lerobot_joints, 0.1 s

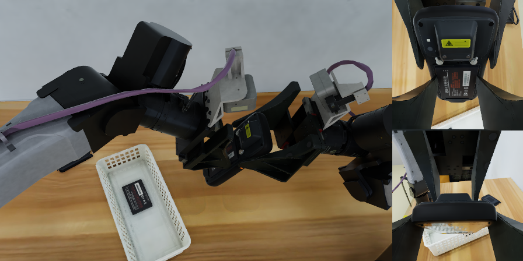R joints 33 70 29 64 -54 23, 190 -36 290, 3 97 23, 100 -1 -8, 75. L joints -47 83 81 -40 38 24, 189 -6 271, -4 -85 -53, -100 1 6, 49. Camera -64 74 723, 54 -7 -84, -7 -100 3
{"right_j1.pos": 32.7, "right_j2.pos": 69.9, "right_j3.pos": 28.8, "right_j4.pos": 63.7, "right_j5.pos": -53.5, "right_j6.pos": 23.2, "right_grip.pos": 86, "left_j1.pos": -46.7, "left_j2.pos": 82.6, "left_j3.pos": 80.7, "left_j4.pos": -39.7, "left_j5.pos": 37.9, "left_j6.pos": 24.5, "left_grip.pos": 56}

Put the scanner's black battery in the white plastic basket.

{"right_j1.pos": 33.0, "right_j2.pos": 69.5, "right_j3.pos": 28.8, "right_j4.pos": 62.8, "right_j5.pos": -53.1, "right_j6.pos": 22.8, "right_grip.pos": 39, "left_j1.pos": -43.9, "left_j2.pos": 80.8, "left_j3.pos": 82.6, "left_j4.pos": -45.0, "left_j5.pos": 40.0, "left_j6.pos": 26.9, "left_grip.pos": 7}
